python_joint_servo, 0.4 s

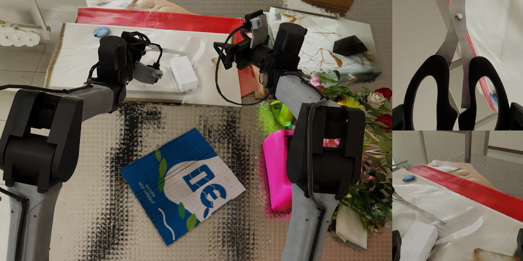R joints -3 135 103 15 -41 -10, 645 -157 180, 76 61 -21, 63 -78 -1, 98. L joints -11 138 95 28 -2 108, 660 113 114, 95 -15 -27, -20 36 -91, 85. Camera 10 -3 714, 53 -9 -84, -1 -100 9
right.servo_j([-0.056, 2.354, 1.804, 0.268, -0.717, -0.177])
right.gripper.move(0.098)
left.servo_j([-0.185, 2.417, 1.661, 0.483, -0.029, 1.893])
left.gripper.move(0.085)

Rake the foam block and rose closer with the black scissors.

left.servo_j([-0.155, 2.327, 1.702, 0.422, -0.003, 1.923])
left.gripper.move(0.043)
